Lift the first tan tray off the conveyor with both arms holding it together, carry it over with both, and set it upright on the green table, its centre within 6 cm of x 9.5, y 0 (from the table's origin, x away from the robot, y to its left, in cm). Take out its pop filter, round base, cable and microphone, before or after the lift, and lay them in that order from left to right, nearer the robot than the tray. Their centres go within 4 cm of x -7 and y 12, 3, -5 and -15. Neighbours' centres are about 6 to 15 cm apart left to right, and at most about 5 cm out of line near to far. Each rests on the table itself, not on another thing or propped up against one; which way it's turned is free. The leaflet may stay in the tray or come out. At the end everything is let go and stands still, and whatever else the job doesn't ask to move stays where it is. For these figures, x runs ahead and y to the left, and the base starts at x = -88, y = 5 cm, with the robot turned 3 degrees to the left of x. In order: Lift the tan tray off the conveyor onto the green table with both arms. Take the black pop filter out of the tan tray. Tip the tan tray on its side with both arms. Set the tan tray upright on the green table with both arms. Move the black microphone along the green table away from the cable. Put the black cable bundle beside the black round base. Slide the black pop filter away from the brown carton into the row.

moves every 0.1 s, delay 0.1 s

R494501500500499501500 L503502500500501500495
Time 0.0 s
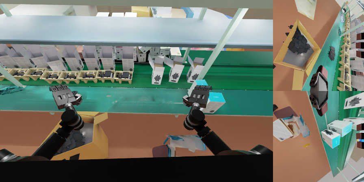C552 R618701376485566574598502519117e618653259 L373694375517560578598493484122e377652257 E500552

R488503500 L507504500500502500495
R487504500500498501500 L508504499499503500500
R487504500500497501500 L507504499499503500500
R487504500500497501500 L507504500500503499500
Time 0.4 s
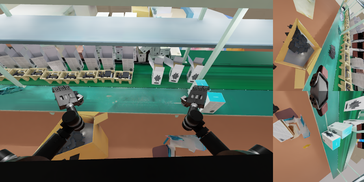C552 R613702376482565574598503521117e617653259 L376695375520560577598492480118e377652257 E500552

R487504500 L508504500
R487504499499498501500 L507505499499502500500
R489503500 L506503500
R490502500500498501500 L506503500500502500500
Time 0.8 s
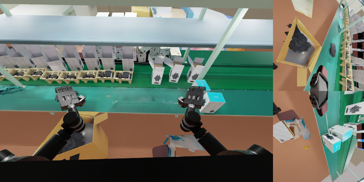C552 R607704376478566572597505524117e615653258 L380697375524560576597491477118e377653256 E500552

R488503500500498502500 L507504499500503500500
R487504500500498502500 L507504499499503500500
R487504500 L507504500499503500500
R487504499500498501500 L507504500500503500500
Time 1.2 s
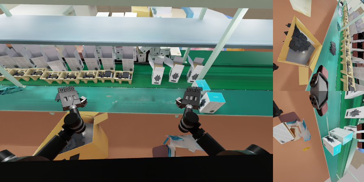C552 R602705376475565572596507527117e613653258 L383699375527561575596491473118e377653256 E500552

R486503500500497501500 L508505499500502499500
R487504500500498501500 L508505499499502500500
R490503500 L506503500500502500500
R490502500499498501500 L505503500500502499500
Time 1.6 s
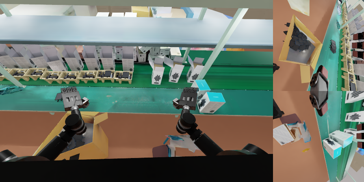C552 R597707376472565571595509530117e611654258 L386701375530561573595491469118e377653255 E500552

R488503500499497501500 L507504499499503500500
R488504500500498501500 L507504499500503500500
R487504499500498502500 L507504500500503500500
R487503499 L507505500
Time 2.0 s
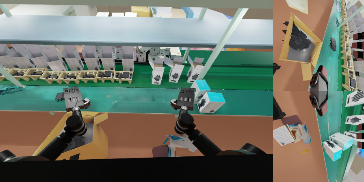C552 R592708376468565569594511533117e610653259 L389702375534561572593490465118e377653255 E500552

R487504500500498501500 L507505500499502500500
R486504500500497501500 L508504500499503500500
R490503500 L506503500
R490503500500498501500 L506503499500502500500
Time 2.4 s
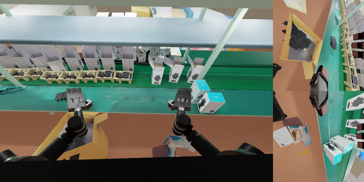C552 R586710375465564568593512536117e608653259 L393705375536562570592489462118e378653255 E500552

R488503500 L507503500500503499500
R487503500500498501500 L507504500499503499500
R486503500500497502500 L507504499499503500500
R488504500 L508504499500503500500
